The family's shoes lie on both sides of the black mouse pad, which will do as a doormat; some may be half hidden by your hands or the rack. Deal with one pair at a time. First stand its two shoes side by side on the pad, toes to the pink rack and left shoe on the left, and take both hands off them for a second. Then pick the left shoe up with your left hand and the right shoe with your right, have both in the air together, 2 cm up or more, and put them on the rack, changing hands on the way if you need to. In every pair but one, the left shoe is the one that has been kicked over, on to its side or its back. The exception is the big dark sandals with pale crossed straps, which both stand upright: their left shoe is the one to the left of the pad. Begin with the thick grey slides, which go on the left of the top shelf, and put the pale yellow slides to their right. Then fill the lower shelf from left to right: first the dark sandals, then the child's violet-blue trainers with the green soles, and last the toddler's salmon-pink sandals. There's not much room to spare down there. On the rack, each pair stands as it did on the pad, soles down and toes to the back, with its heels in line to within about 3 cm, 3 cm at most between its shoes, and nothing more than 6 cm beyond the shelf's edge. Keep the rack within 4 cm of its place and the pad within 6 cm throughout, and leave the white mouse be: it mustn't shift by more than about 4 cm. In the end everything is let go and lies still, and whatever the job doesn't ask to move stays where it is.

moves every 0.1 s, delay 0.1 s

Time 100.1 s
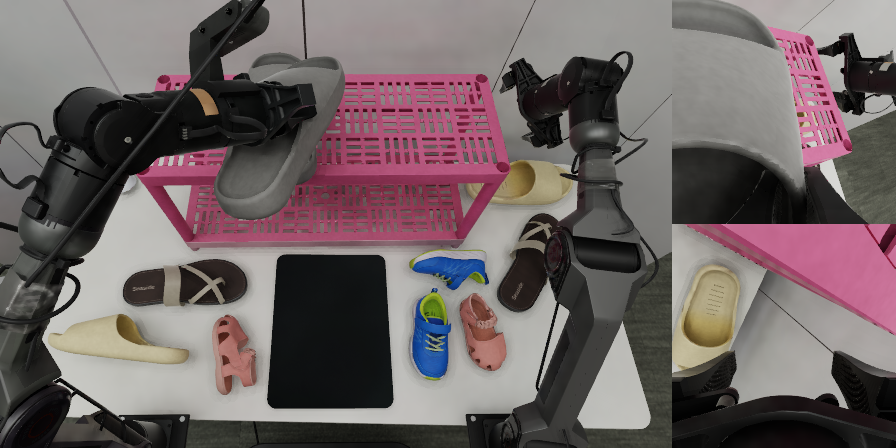C563 R587661396498585552455453576092 L489600342563550559574438474010

R500533509496507508507 L480508523498494505491
R496535509495507508507 L477510526498492506491
R493540511495509509500 L474510530499491507491
R493533509496507508500 L480510523499493505491
R493533504495507507500 L479515523499492505491
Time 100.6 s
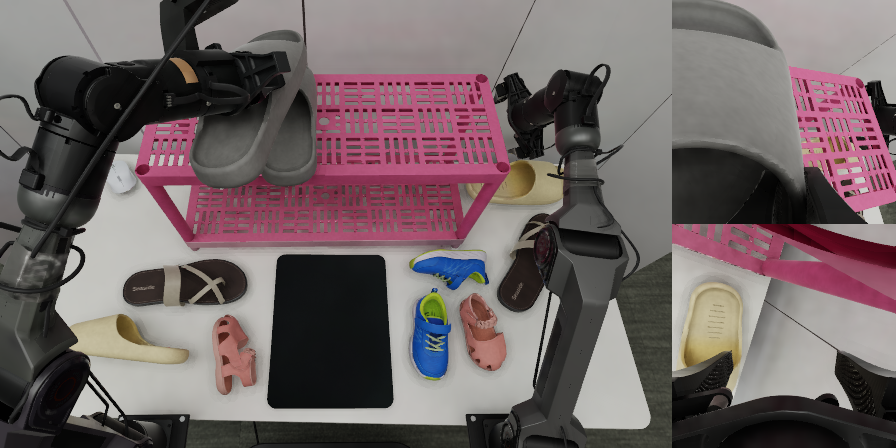C563 R587677399495589545471455585099 L477600354550553568582445482010

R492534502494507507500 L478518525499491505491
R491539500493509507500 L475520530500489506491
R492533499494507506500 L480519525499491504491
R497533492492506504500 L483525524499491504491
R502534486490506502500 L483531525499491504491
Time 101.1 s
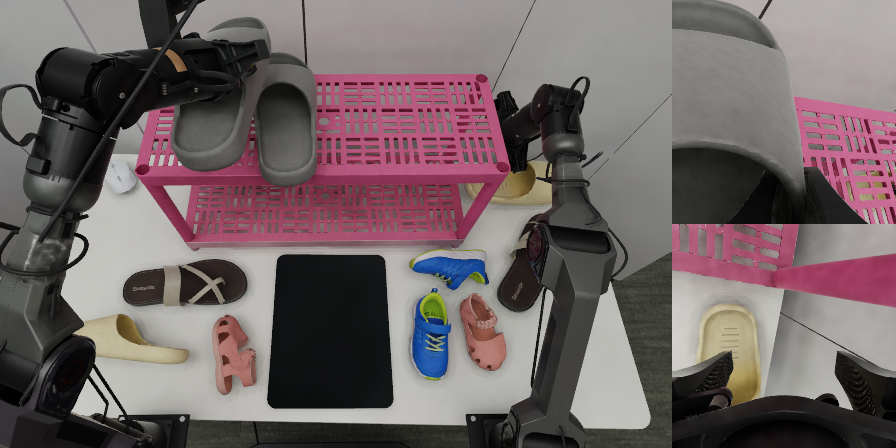C563 R586688398493592539482461590099 L468603363538555574587452490010

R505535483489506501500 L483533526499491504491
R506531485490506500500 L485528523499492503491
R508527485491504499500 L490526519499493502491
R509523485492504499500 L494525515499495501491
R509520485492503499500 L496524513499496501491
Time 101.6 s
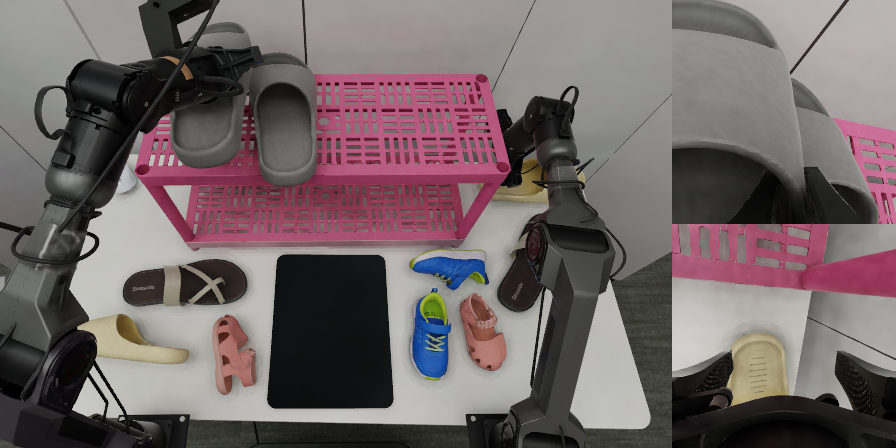C563 R586697393494596528488471595099 L462612370527555579590457499010

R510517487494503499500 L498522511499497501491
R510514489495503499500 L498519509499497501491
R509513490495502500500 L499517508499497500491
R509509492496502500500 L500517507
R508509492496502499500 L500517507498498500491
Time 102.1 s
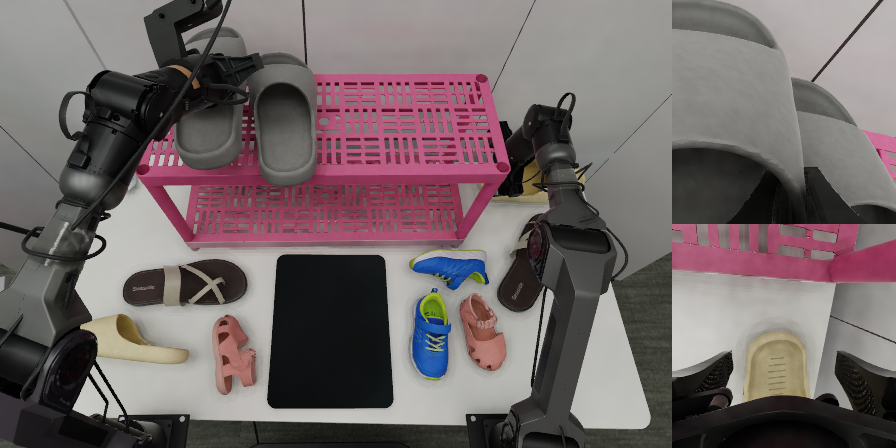C563 R589702389496597523491477597099 L460617374523555581591459503010

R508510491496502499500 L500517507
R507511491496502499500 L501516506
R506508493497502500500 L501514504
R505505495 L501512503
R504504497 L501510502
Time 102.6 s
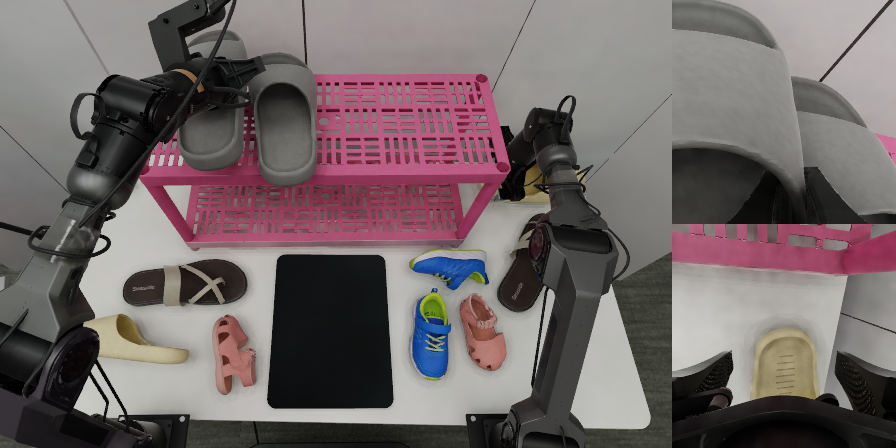C563 R590704387497598520492480598099 L460620375521555581591459503010

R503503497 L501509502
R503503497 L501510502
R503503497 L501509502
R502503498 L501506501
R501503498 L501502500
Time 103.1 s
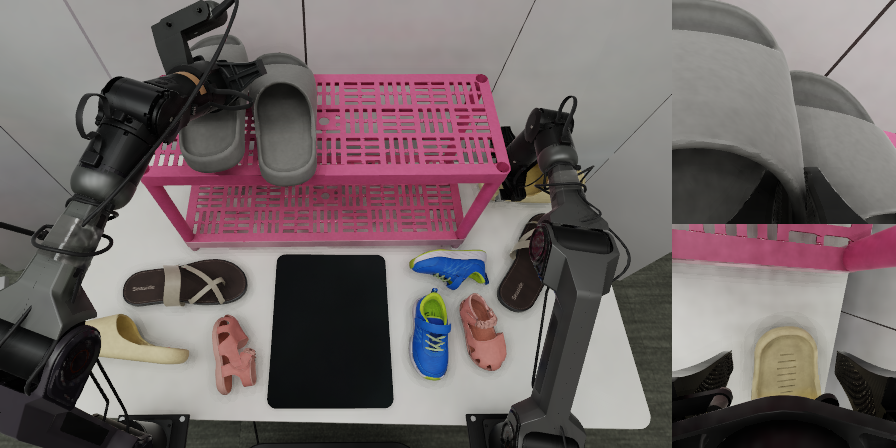C563 R591704387497598520493480598099 L460622376521556580591459504010

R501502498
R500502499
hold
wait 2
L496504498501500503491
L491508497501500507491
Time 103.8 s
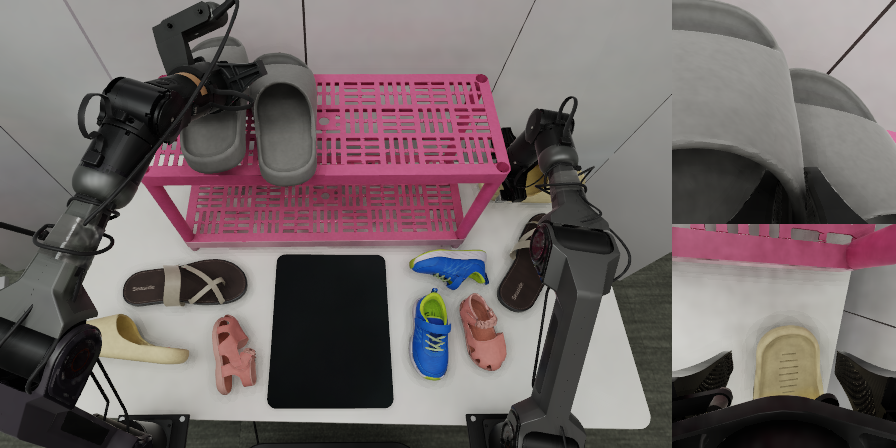C563 R591704386497598519493481598099 L460623376521556580591459505009

L490513496501501508491
L490513496502502507491
L493510497502501505491
L495507499502501503491
L497504499
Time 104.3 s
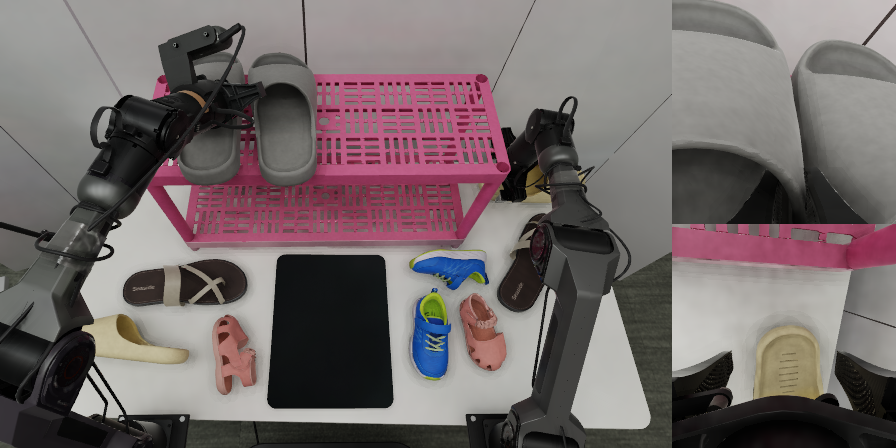C563 R591704386497598519493481598099 L457631375518559579594466504009

L498503499
L498502498
L498500498
R506504502500499495500 L498500498
R512508504501499490500 L498500498
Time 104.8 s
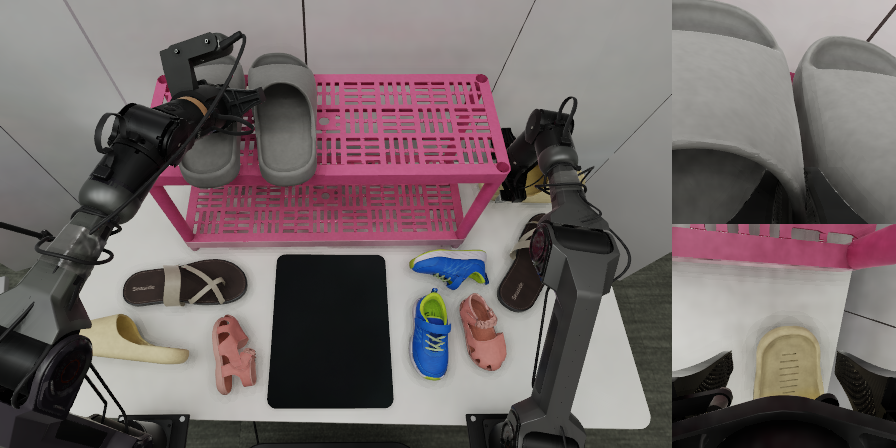C563 R592705386498598519493481598099 L457632375518557580594466503009

R516515507501500488500 L498500499
R517521510502500487500 L498500499
R510524511502499491500 L498500498500500501527
R506523511502499495500 L498500499500500501527
R502518510502499498500 L499500499500500500519
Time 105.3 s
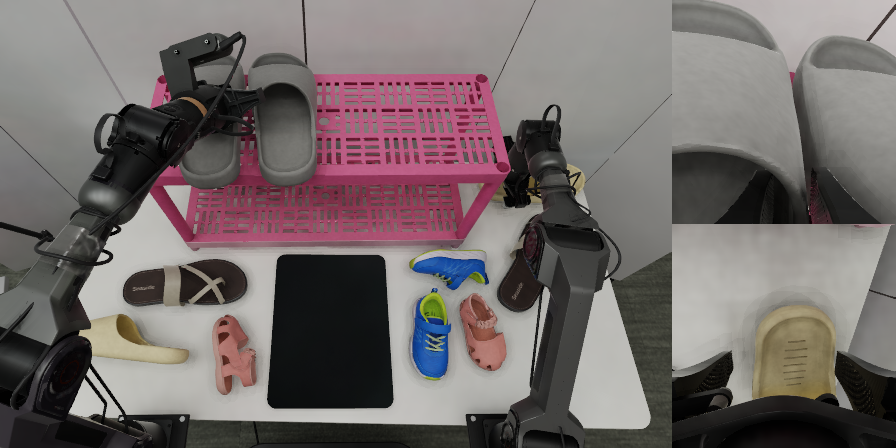C563 R598713387512598517491484598099 L457632375518557580594467503024

R501513509 L500502500
R500506508 L498497490
R499502506 L497491480498500500500
R499501504 L490486471498499500500
R499501503 L484485465498498500500
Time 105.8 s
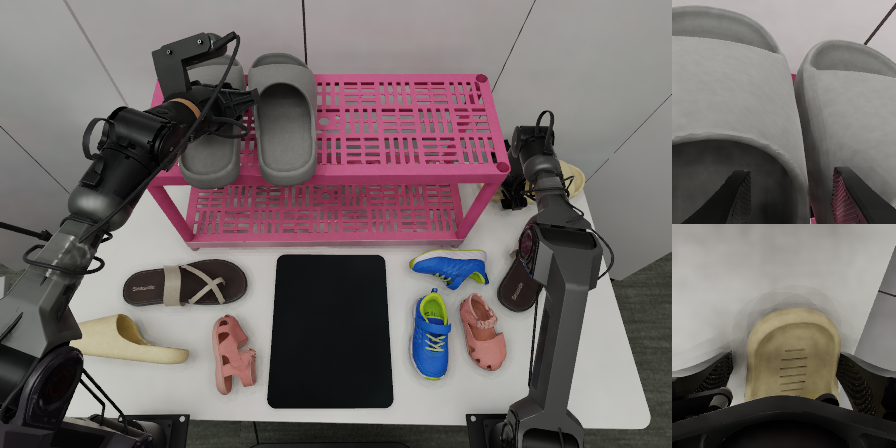C563 R599717389512598518490483598099 L455627370517556581594467503035

R499501503 L484490469497497501500
R499501503 L477498473496495501500
R499500502 L470505475496493501500
R499500502 L464509474495492500500
R499500502 L474508482496494500500
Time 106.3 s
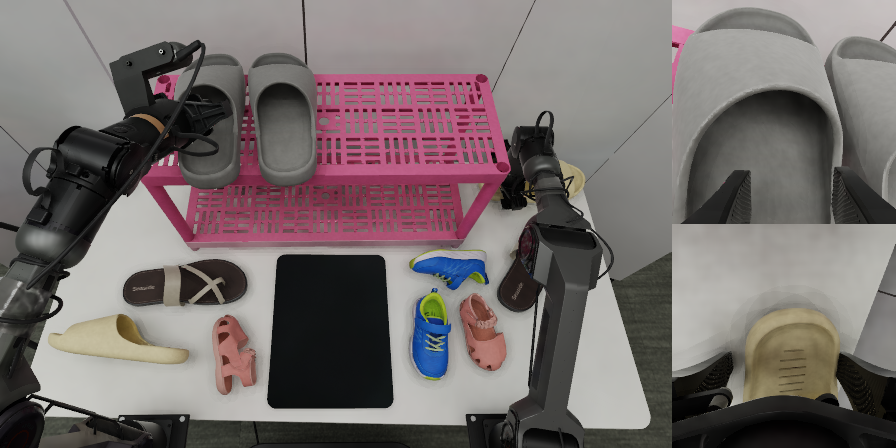C563 R599717389513597519490483598099 L446624360513557581594468508035

R499501502501500500460 L474511483496493499500
R499501501501500500460 L472516481496492498500
R499501499500500500460 L467519478496490498500
R499504497498499500460 L476513485497492498500
R498507496498499501460 L478513485497492497513
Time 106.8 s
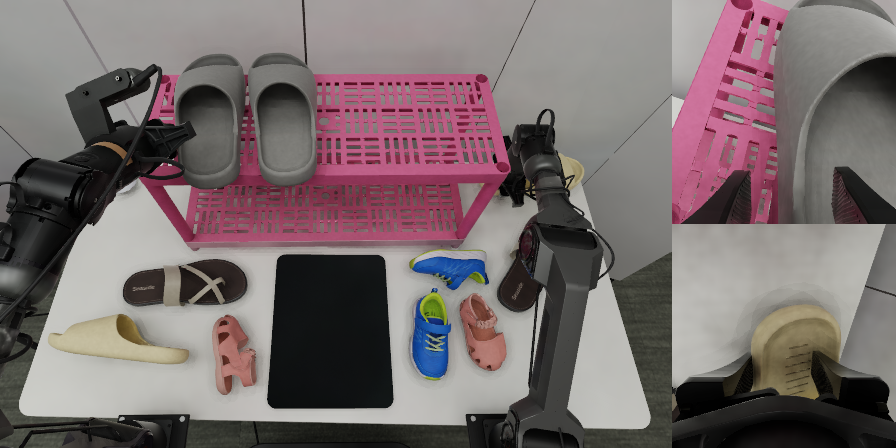C563 R599715391513597522491479597045 L433628351504560580593468519035

R498508495497499501462 L475516482496491497513
R498509495497499501479 L471520477495489496507
R498508495 L479515483496492497500
R498497495 L481518482494491495511
R499486496 L479522479492489494511
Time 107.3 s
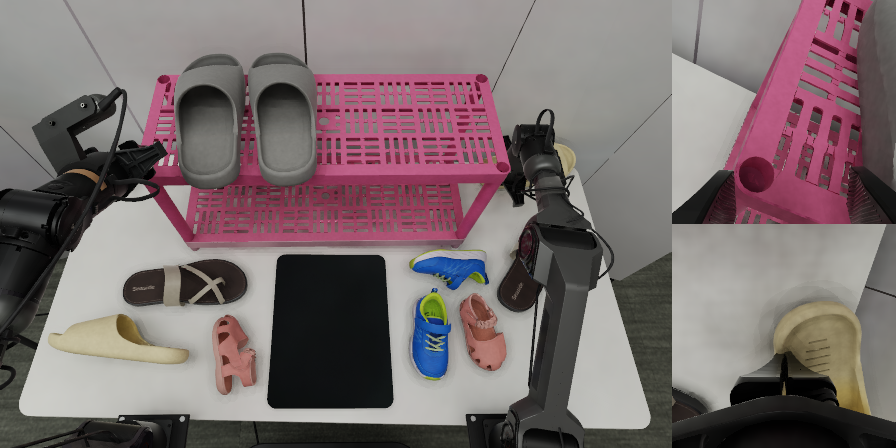C563 R599716391514597522489480597000 L423633344496563578589467531051

R499479497 L478525476490488493505
R499466495500500500500 L480527476489487492512
R499454495503500499500 L482528477488487491511
R499446498506499498500 L485526480489487491505
R499438499508499498500 L488525484489488491512
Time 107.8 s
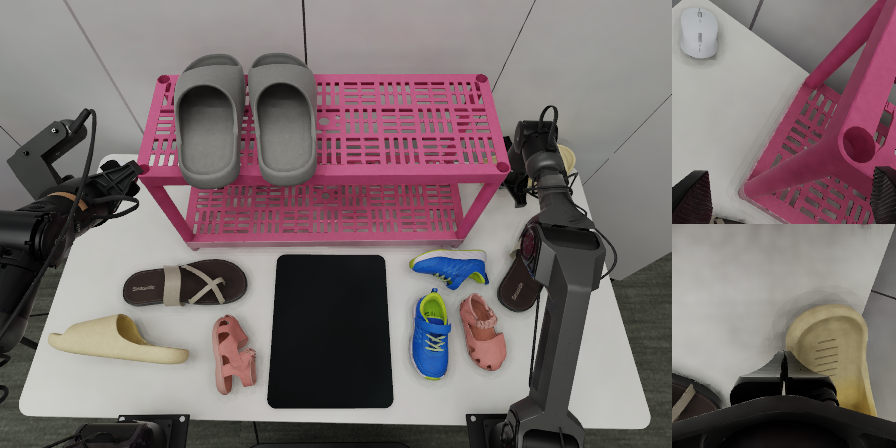C563 R598712388512598518489484598000 L413641336488571569580465549069

R499435497508498497500 L490524487490488491512
R499435494508498497500 L491525489490488491506
R500448496507498497500 L494522493491491493500
R501448495507498496500 L496524494491491492511
R501446493508498495500 L497527494490490491511
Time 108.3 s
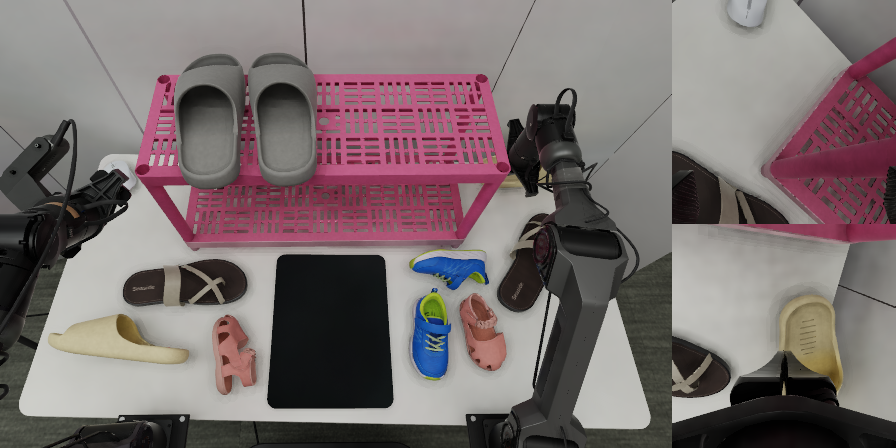C563 R597695386513596524486478597000 L408647332485578561569464563083

R500439492509497495500 L496530493489488490506
R501447495508498496500 L498525494490491492500
R500447495509498495500 L497526486490491492509
R500445492509497495500 L496528479490490492508
R499440490510497494500 L495532474489488490500
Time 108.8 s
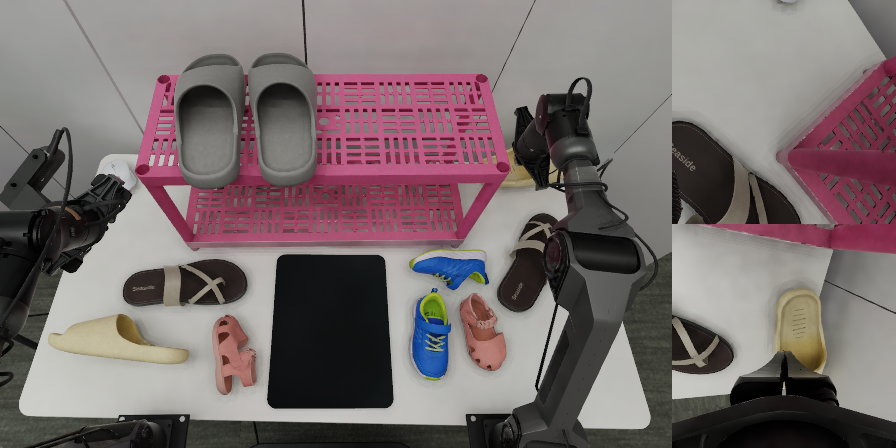C563 R595680382516594530482473595000 L405656328485585551556465575098

R500448493509497495500 L497524479491490492500
R500448491509497494500 L497522475492490492500
R499446489509496494500 L496524469491489492500
R498440487510496494500 L494528463490488491500
R499449490509497495500 L497522472492491493500
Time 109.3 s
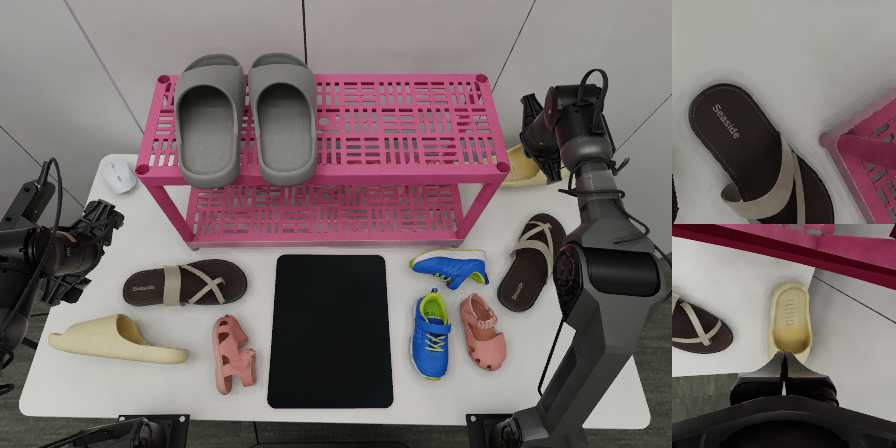C563 R593667379519591537476468592000 L402664319486590541543468585098

R499450488509497495500 L498522472492491493500
R497449485509496494500 L497524469492491493500
R496443482510494493500 L496528463491489492500
R498450486510496494500 L499522471493492493500
R496452484509495495500 L500523472493492493500
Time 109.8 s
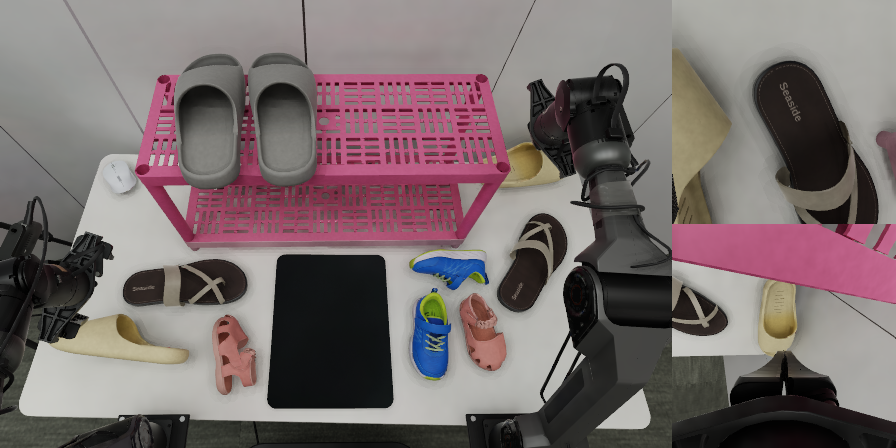C563 R591653374521587545468462587000 L399673307487594531528473592098

R493452480509494495500 L499527471492492493500
R489448477510492495500 L498532467492490493500
R492454482509494496500 L500524476494493494500
R488460479508493496500 L500525486496495496500
R482465474507491496500 L499530492497496496500
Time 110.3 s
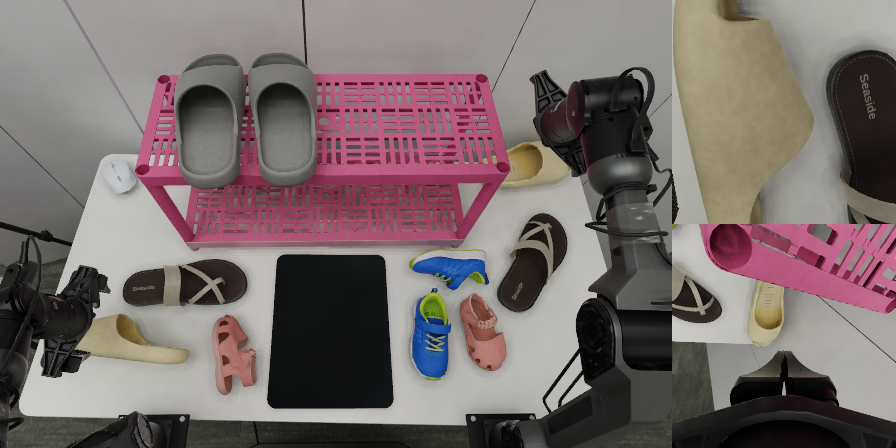C563 R586640367519582553458458580000 L397684295491597521516480597098

R476465469507489496500 L499537493497496496500
R484467478507492496500 L500529494497497496500
R482472478506492497500 L502516497498498497500
R479478473505491497500 L503507499
R474481467504490497500 L504505499498499498500
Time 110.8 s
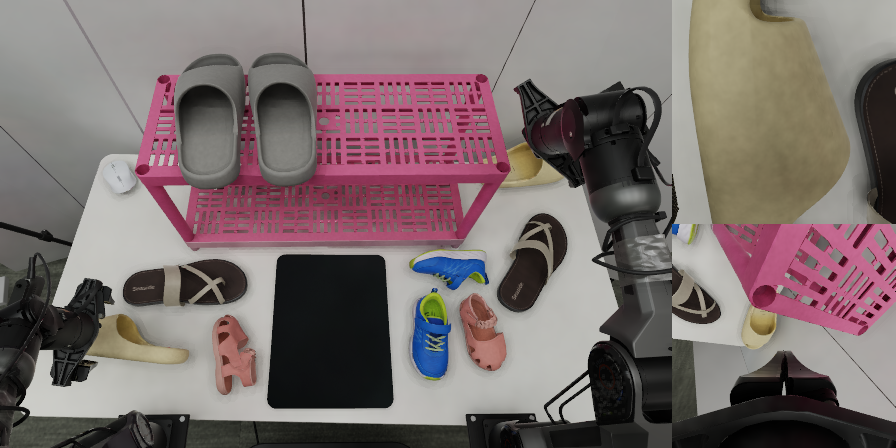C563 R575636358514581556446459573000 L396692294491598520513481597098

R482480475505493497500 L504506498498499497500
R484482475505492497500 L504505498498499497500
R482486471504491497500 L503504498
R478488466504490498500 L502503499
R484486475504493498500 L502502499
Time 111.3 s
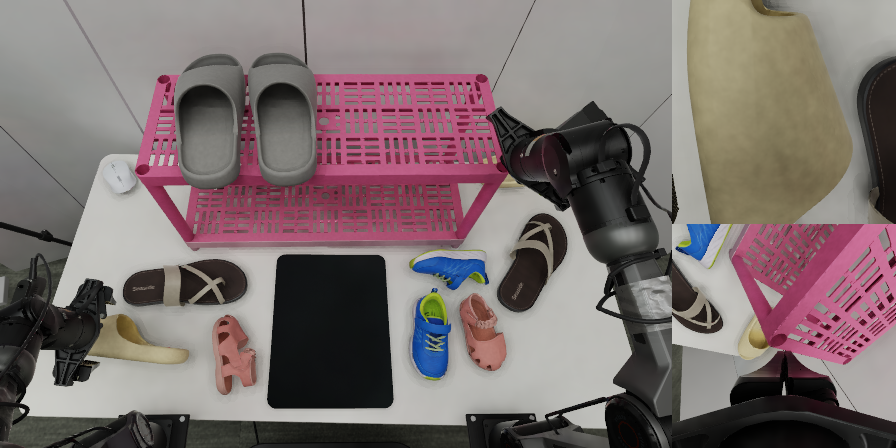C563 R566636348509582557436461566000 L396693294493598519512482598098

R486487474504493499500 L501501499
R484490470504492499500
R481494464503490499500
R487491474504493499500
R489492474504493500500
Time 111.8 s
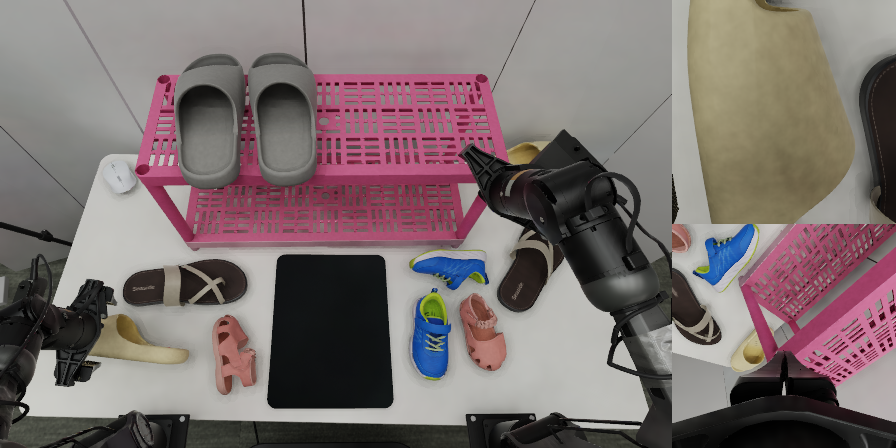C563 R556638336503583556426464557000 L397693294493598519512482598098

R488495470504492500500
R484497465504491500500
R489494474504494501500
R490495475504494501500
R489498471503492501500
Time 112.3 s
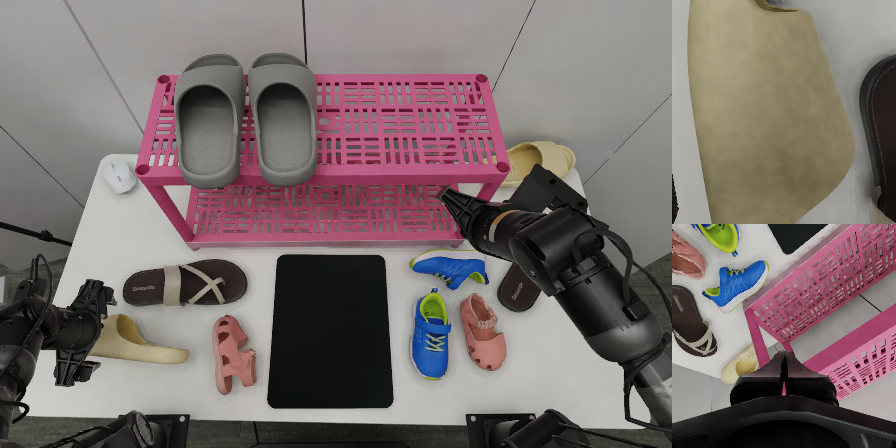C563 R549643323496584554418467547000 L396693294493598519512482598098

R486501466503491501500
R491498475503494502500
R492500475503494502500
R491503473502493502500
R488507468502491502500
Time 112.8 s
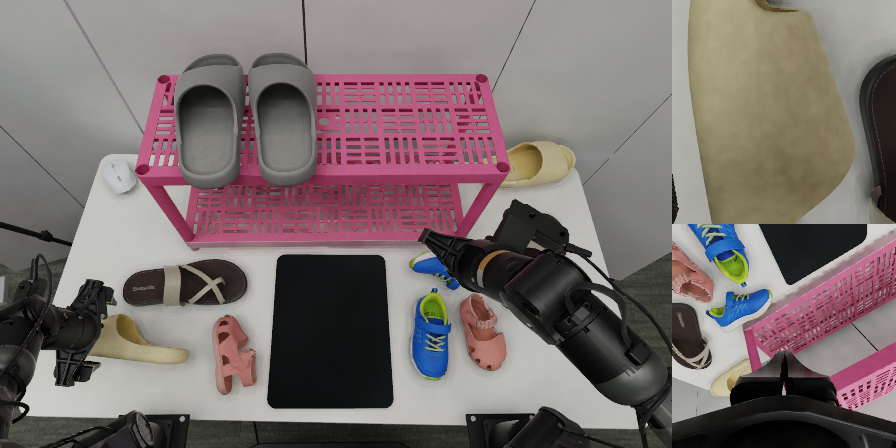C563 R543648312491585551412469536000 L396693294493598519512482598098

R492502477502494502500
R491504480502494502500
R489509479501493502500
R486514475500491502500
R489507483501494503500
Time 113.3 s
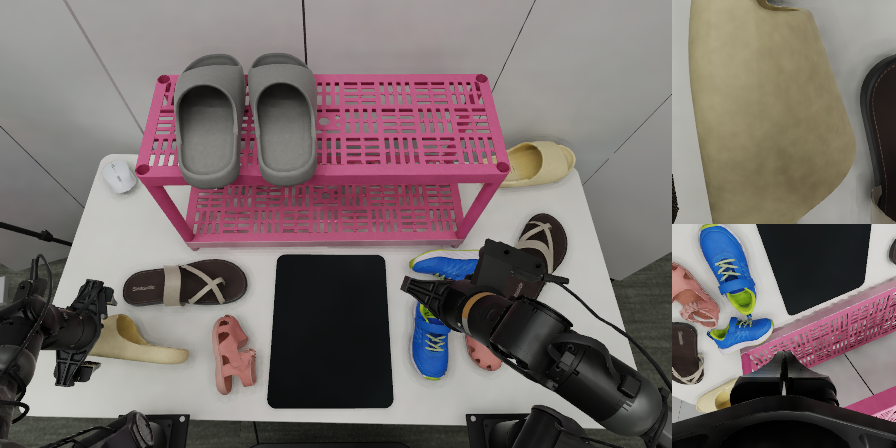C563 R537656300487588546407473526000 L397693294493598519512482598098

R486509489500494504500
R484515491499493504500
R480522490498492503500
R483516492499494503500
R482518495498494503500
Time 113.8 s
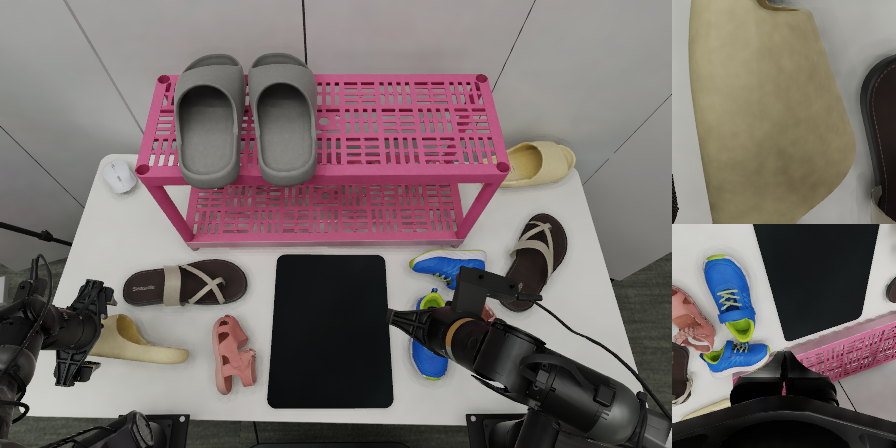C563 R533666293483590540405475517000 L397693294493598519512482598098

R480522496497494503500
R478528496496493502500
R481519498497495503500
R481520499497494503500
R480523499497494503500
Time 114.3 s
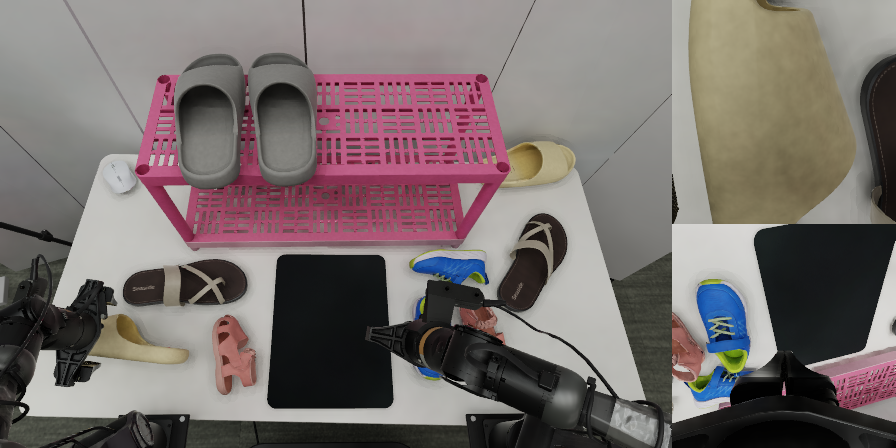C563 R527679290483594531403479511000 L397693294493598519512482598098

R478529499496493502500
R482520501498495503500
R481520502498495503500
R480523503497495503500
R480526503497495502500
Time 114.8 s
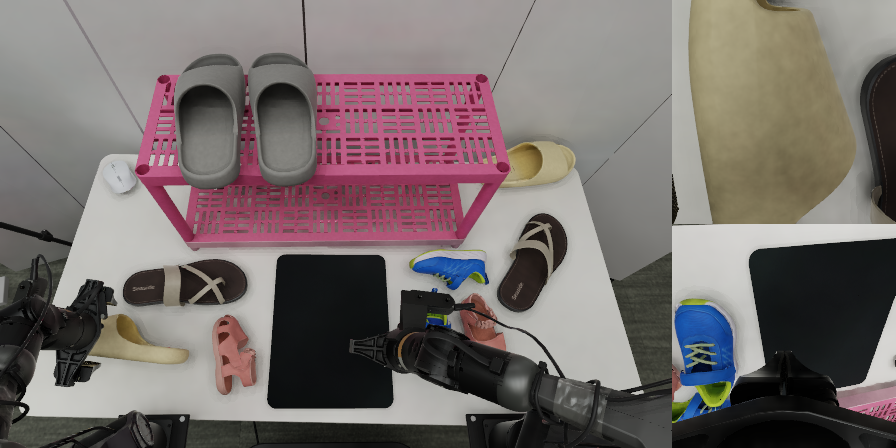C563 R521694288483596521402482503000 L397693294493598519512482598098

R482520503498496503500
R484515504499497503500
R486512505499498503500
R487510505500498503500
R488507505500499504500
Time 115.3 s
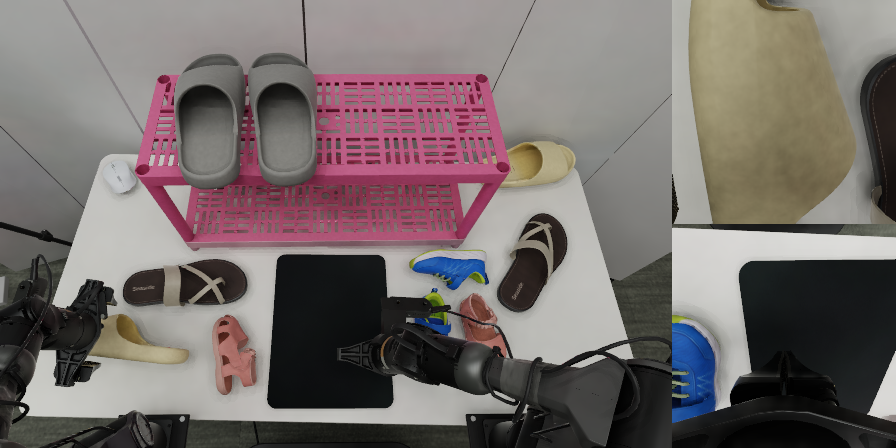C563 R518705287484598515401484498000 L397693294493598519512482598098

R488504505501499504500
R489502506501500504500
R490502506501500503500
R490501506501500503500
R490501506501499504500
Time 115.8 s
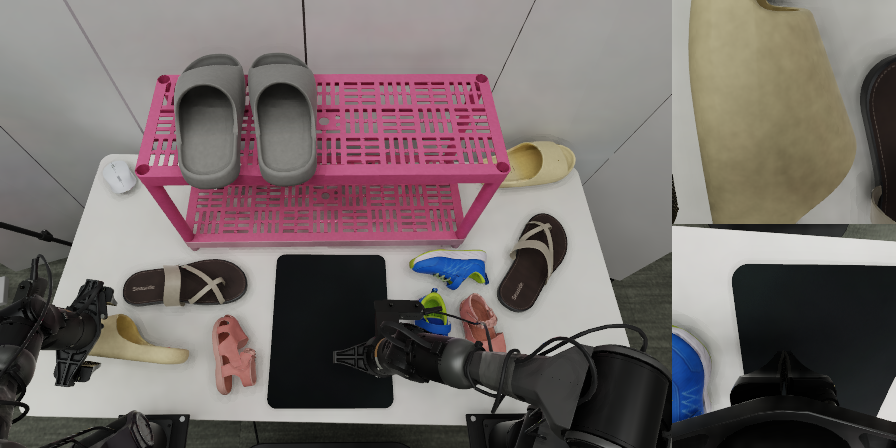C563 R516709287485598512401485496000 L397693294493598519512482598098

R489498506501500504500
R490496506501500504500
R491494507502501504500
R491492508502501504500
R491491508502501505500
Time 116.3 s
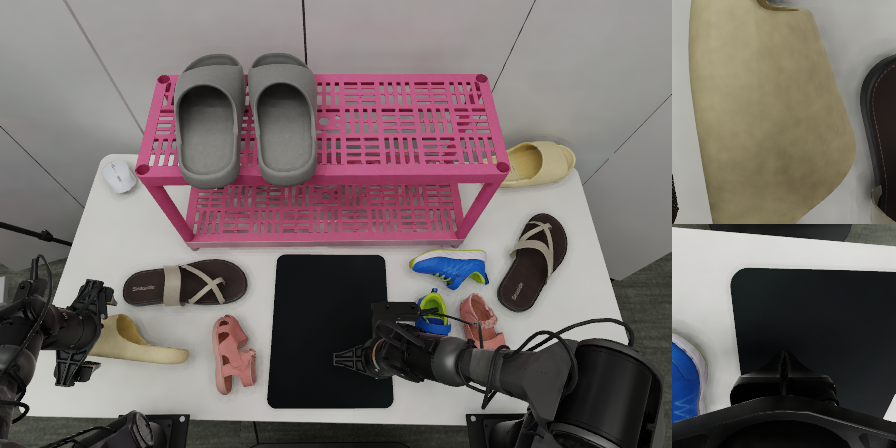C563 R516711286485598511401485495000 L397693294493598519512482598098

R491491508503501505500
R491491508503501504500
R492492507502502504500
R493493506502501503500
R495494504
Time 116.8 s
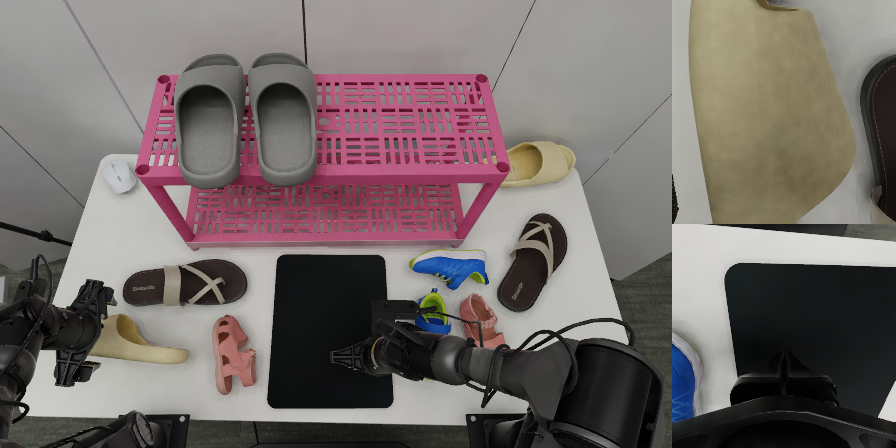C563 R515710287483598512401484495000 L397693294493598519512482598098

R497496502
R499498501
hold
hold
hold
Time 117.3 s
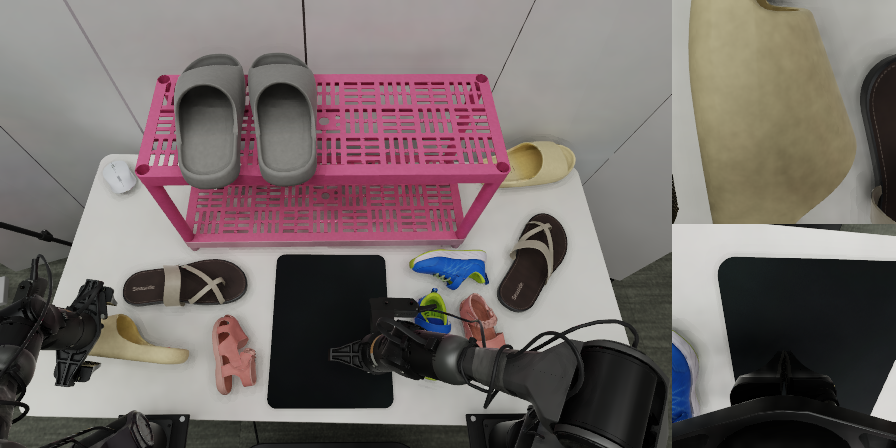C563 R514709288482597513402482496000 L397693294493598519512482598098

R510495507502499498500
R520490513503497495500
R530487518504496492500
R538486519504495489500
R538487519504495488500
R538486519505494488514
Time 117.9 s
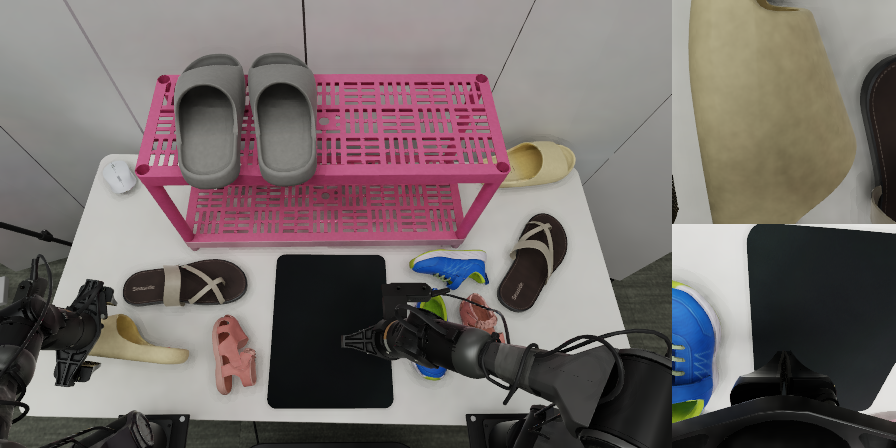C563 R521704295486597519401487492000 L397693294493598519512482598098

R538485519505494488506
R538483520505494488500
R530488514503495490500
R530488514503495490506
R533486515504495489506
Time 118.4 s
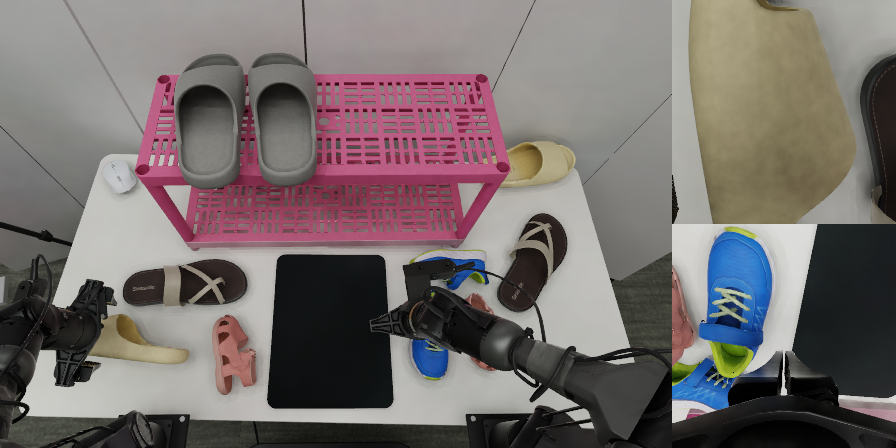C563 R534697303496597526401500486003 L397693294493598519512482598098

R538484518505495488500
R531488514503496490500
R532488513503496490507
R534487514503495489507
R539484517504495487500
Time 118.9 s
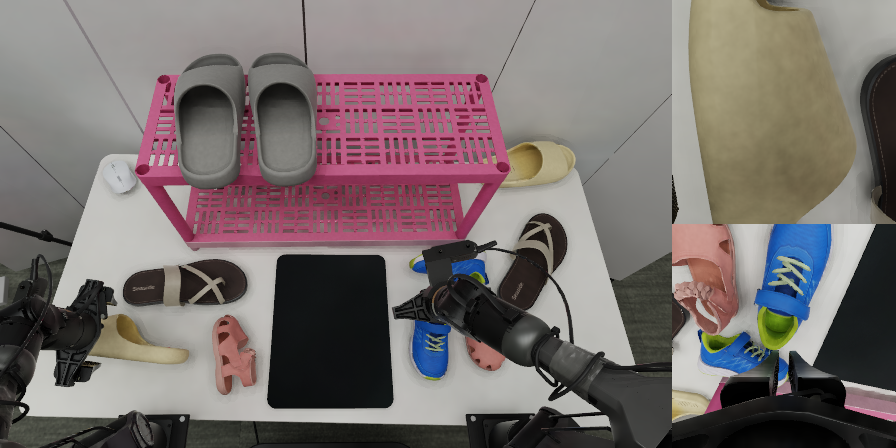C563 R546692311505594532403512481011 L397693294493598519512482598098

R531488512502495489500
R531488512502495489506
R534487514502495489506
R539485516503495488500
R531488512502496490500
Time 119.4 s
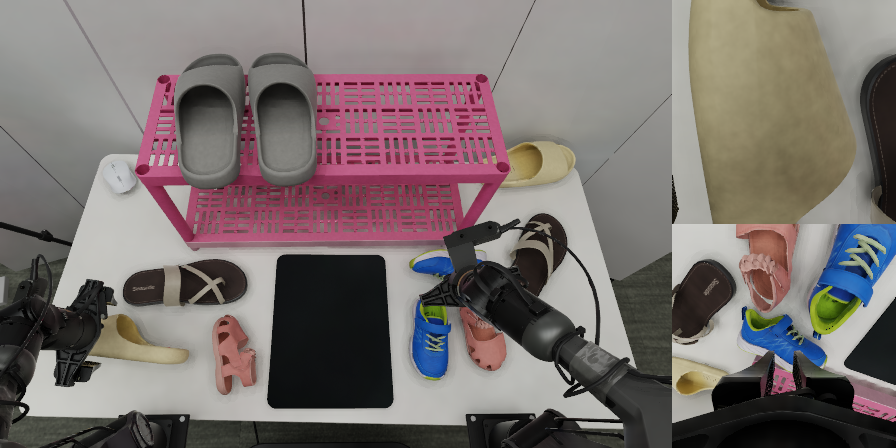C563 R559686318515591539406525476018 L397693294493598519512482598098

R532489512502495489507
R535489514502495488507
R539487516502494487500
R530490512502495490500
R529491515502494491506
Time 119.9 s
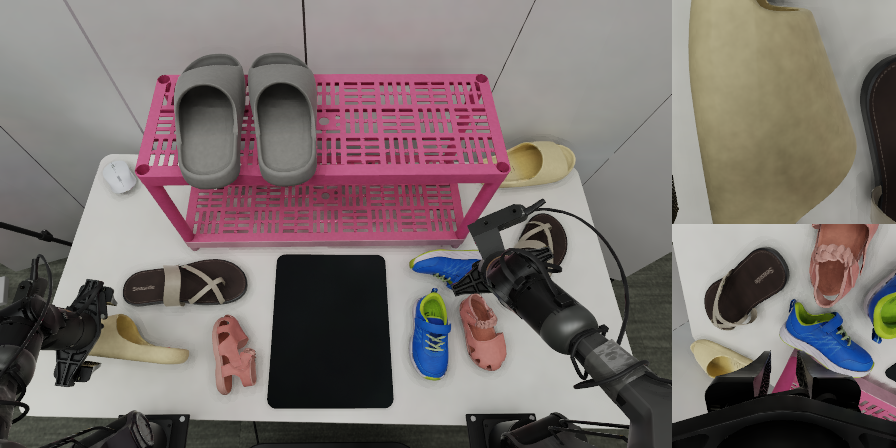C563 R574681324526586543413541471024 L397693294493598519512482598098

R531491519503494491506
R536490522503493490500
R527494517502494492500
R527498519501493492505
R529501522501492491505
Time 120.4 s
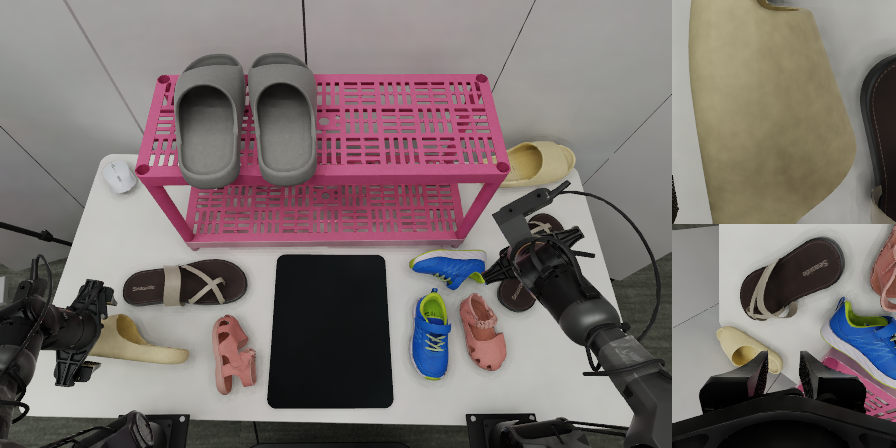C563 R586677330531581549419550469031 L397693294493598519512482598098

R534501526501492490500
R525501520501493492500
R523503523501493493500
R523505528501493493500
R527506534501492492500
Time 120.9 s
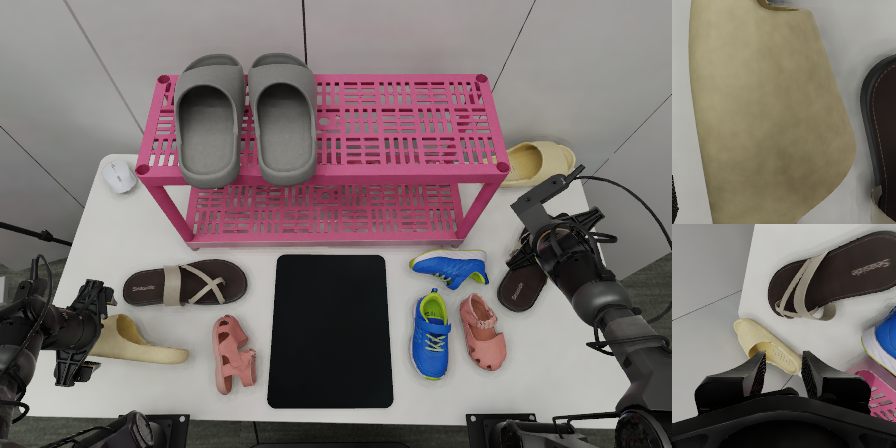C563 R597676339535576555428559465034 L397693294493598519512482598098

R520506526500493494500
R516508528500493494500
R514509533500493494500
R515511540500493493500
R511509530500496495500
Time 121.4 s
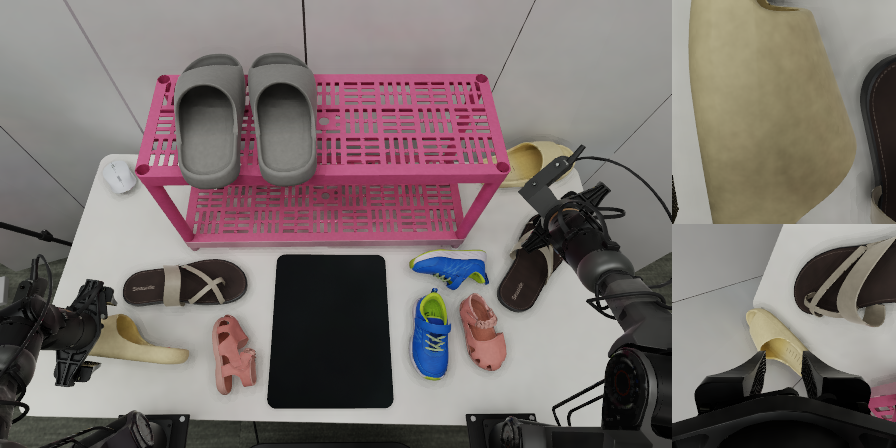C563 R606678352536571560438566459034 L397693294493598519512482598098

R509510530500496495500
R508512534500496495500
R509514540500496494500
R507512530500497496500
R506513530500497496500
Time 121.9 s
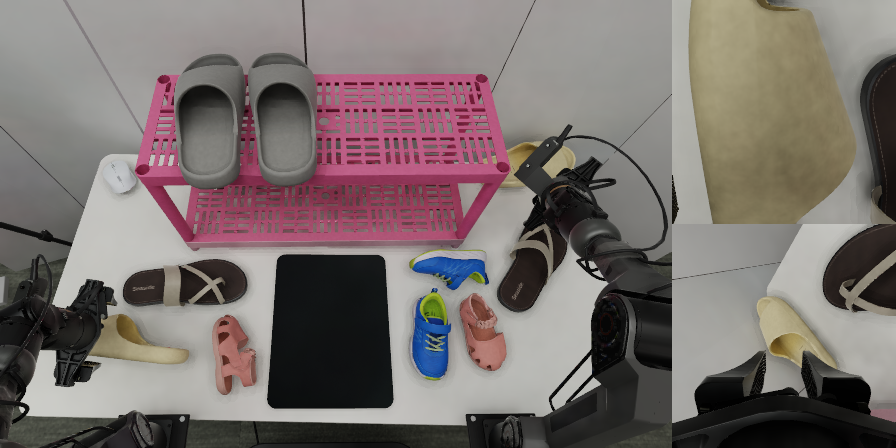C563 R610681367538567563447572456034 L397693294493598519512482598098

R505515534501497495500
R505517540501497494500
R503515529501498495500
R501516529501498495500
R500517533501498495500
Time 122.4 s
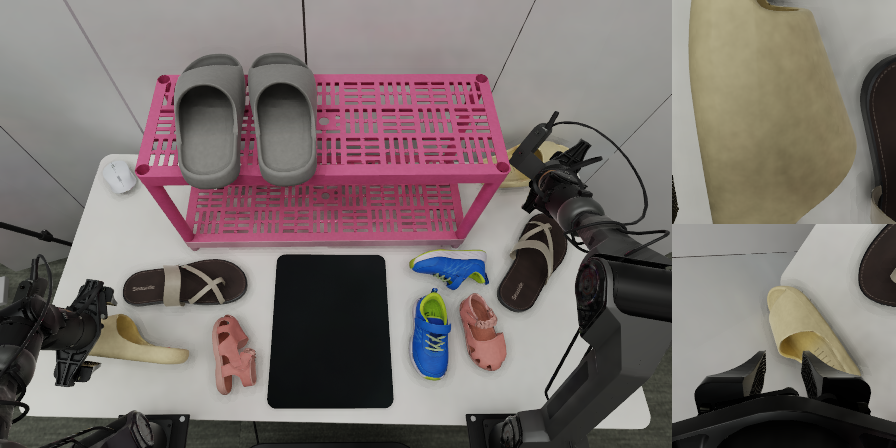C563 R613685381540562567455577455034 L397693294493598519512482598098

R499518536501498494500
R499517528500499495500
R501516522500500496500
R503515518500501496500
R503514515500502497500
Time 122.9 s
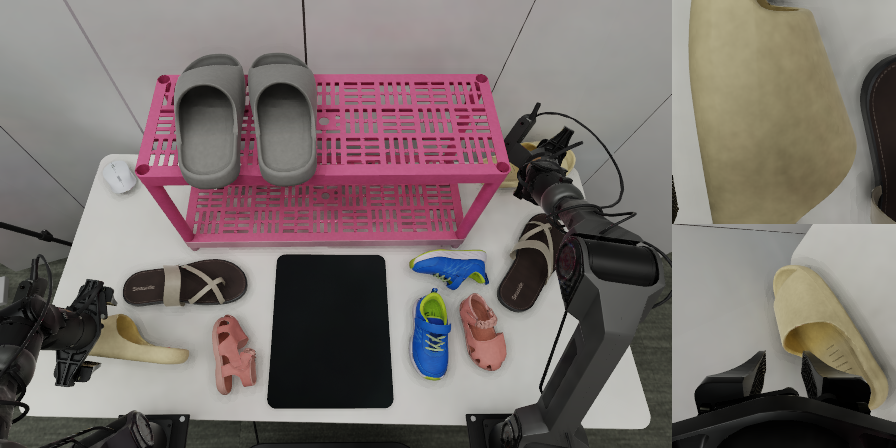C563 R612690393540559570460580455034 L397693294493598519512482598098

R503513512500502497500
R502511509500502497500
R502509508500502498500
R502509507499502498500
R502509507499502498500
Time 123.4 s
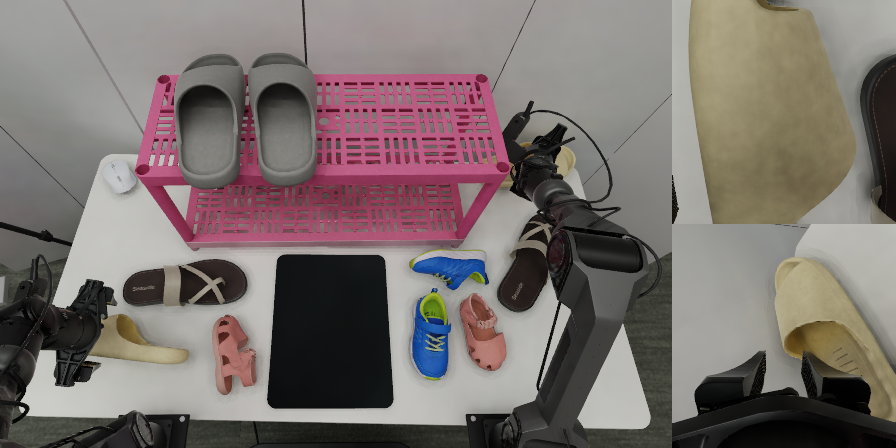C563 R613694399541557571462582456034 L397693294493598519512482598098

R502510506499502498500
R502509504499502498500
R502508501499502499500
R501506500
R501505499
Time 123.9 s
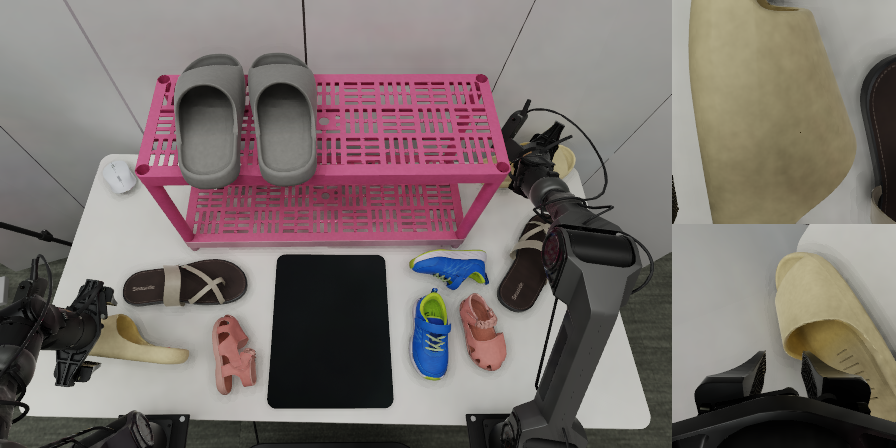C563 R613695401542557571463582456034 L397693294493598519512482598098

R501505499
R501506498
R501505498
R501503499
hold
